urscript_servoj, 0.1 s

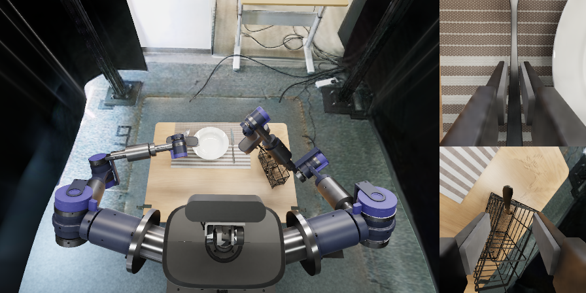R joints 145 -88 -120 -89 4 136 -4, 458 -185 205, 27 -32 -91, 60 -68 41, 40. L joints 42 68 -18 -89 -31 82 -78, 538 200 37, 37 0 -93, -1 -100 0, 11. Camera -130 15 1315, 46 0 -89, 1 -100 1
servoj([2.5376, -1.5412, -2.0989, -1.5609, 0.0691, 2.3745, -0.0761]) # right
rq_move(143) # right
servoj([0.7406, 1.1822, -0.3215, -1.5593, -0.5359, 1.4392, -1.3625]) # left
rq_move(225) # left

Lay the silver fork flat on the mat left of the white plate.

rq_move(142) # right
servoj([0.7456, 1.1806, -0.3205, -1.5580, -0.5331, 1.4324, -1.3616]) # left
rq_move(237) # left
